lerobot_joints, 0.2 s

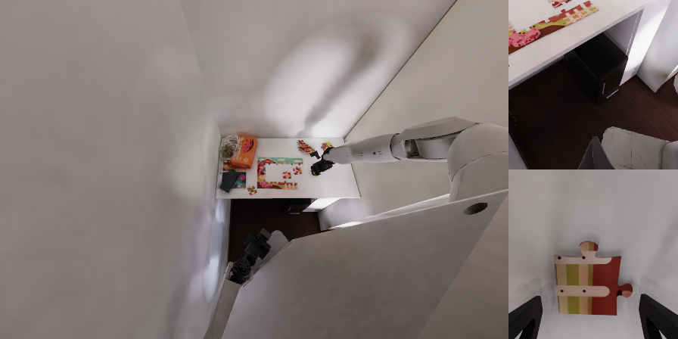R joints -15 -66 72 65 -94 -31 -4, 286 -592 24, 0 2 -100, -19 -98 -2, 68. L joints -17 34 -49 -109 -7 18 21, 201 -66 181, 20 -75 -63, -97 -25 -1, 0. Torso joints -36. Base. Head -38 65. Camera 183 7 983, 34 -27 -90, -62 -79 0
{"right_j1.pos": -14.6, "right_j2.pos": -65.7, "right_j3.pos": 71.9, "right_j4.pos": 65.4, "right_j5.pos": -94.3, "right_j6.pos": -30.6, "right_j7.pos": -3.7, "right_grip.pos": 75, "left_j1.pos": -16.9, "left_j2.pos": 34.1, "left_j3.pos": -49.0, "left_j4.pos": -108.9, "left_j5.pos": -6.6, "left_j6.pos": 18.5, "left_j7.pos": 21.2, "left_grip.pos": 0, "t1.pos": -36.1, "forward.pos": 0.0, "left.pos": 0.0, "turn_left.pos": 0.0, "pan.pos": -38.3, "tilt.pos": 64.8}

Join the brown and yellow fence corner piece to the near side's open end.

{"right_j1.pos": -14.6, "right_j2.pos": -65.5, "right_j3.pos": 71.8, "right_j4.pos": 64.9, "right_j5.pos": -94.3, "right_j6.pos": -30.6, "right_j7.pos": -3.7, "right_grip.pos": 76, "left_j1.pos": -16.9, "left_j2.pos": 34.1, "left_j3.pos": -49.0, "left_j4.pos": -108.9, "left_j5.pos": -6.6, "left_j6.pos": 18.5, "left_j7.pos": 21.2, "left_grip.pos": 0, "t1.pos": -36.1, "forward.pos": 0.0, "left.pos": 0.0, "turn_left.pos": 0.0, "pan.pos": -38.3, "tilt.pos": 64.7}
